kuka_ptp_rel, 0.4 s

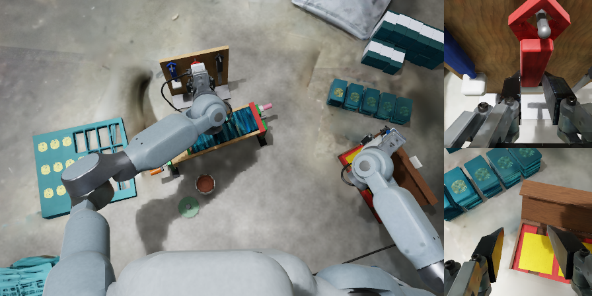R joints -80 32 23 107 98 -10 63, 391 -521 232, 41 -44 -80, -73 -68 -1, 45. L joints 18 -74 42 -73 -87 10 -65, 646 57 220, 70 15 -70, 20 -98 -1, 20. Camera 126 -12 1329, 23 -1 -97, -3 -100 0

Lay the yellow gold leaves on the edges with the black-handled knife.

R: PTP_REL {A1 4.84, A2 3.40, A3 -7.76, A4 1.70, A5 -8.36, A6 0.30, A7 0.62}
R: GRIP(44.8)
L: PTP_REL {A1 2.17, A2 4.28, A3 0.24, A4 -11.87, A5 -0.72, A6 0.42, A7 -5.86}
L: GRIP(0.3)
